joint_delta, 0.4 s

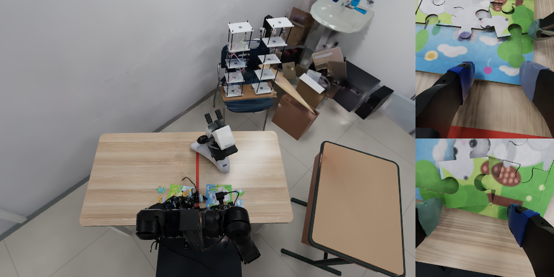R joints -22 19 -20 99 12 -12 -43, 161 -129 17, 31 6 -95, 21 -98 1, 60. L joints -22 -18 69 49 -1 -24 -27, 191 -52 16, 10 -88 -47, -99 -12 0, 40. Camera -155 -47 1329, 51 -1 -86, 0 -100 1

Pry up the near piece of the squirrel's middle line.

R505498495502500503508499 L505489510495512505536499
